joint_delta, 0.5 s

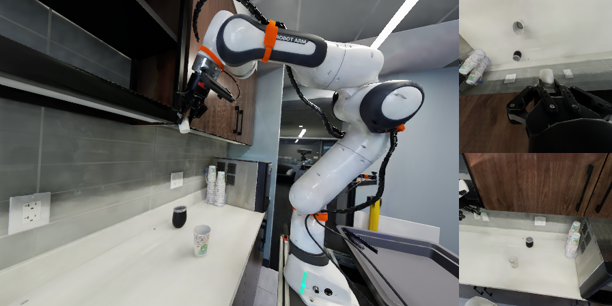R joints -16 -35 34 -113 4 111 26, 456 198 604, 51 -10 -86, 18 98 -1, 33. Camera 106 576 505, 38 -92 -1, -92 -38 8

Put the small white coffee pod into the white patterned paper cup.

R538463454348531580445486
